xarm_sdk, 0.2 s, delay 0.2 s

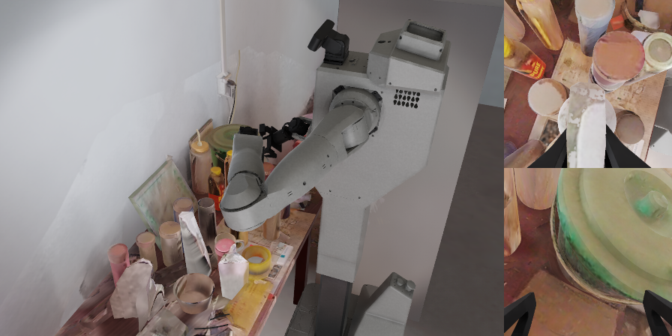R 439 -235 187, 78 2 -63, 32 -87 37, 89. L 353 96 324, 14 -52 -84, -96 -28 1, 24. Camera -231 1540 1373, 31 -77 -56, -93 -37 0
right.set_servo_cartesian([438.9, -235.4, 186.7, 149.4, -43.3, 42.4])
right.set_gripper_position(845)
left.set_servo_cartesian([352.6, 95.6, 323.9, 179.3, -32.8, -73.3])
left.set_gripper_position(229)

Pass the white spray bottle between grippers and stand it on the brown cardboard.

right.set_gripper_position(844)
left.set_servo_cartesian([359.1, 96.1, 395.7, 179.9, -33.6, -80.3])
left.set_gripper_position(79)
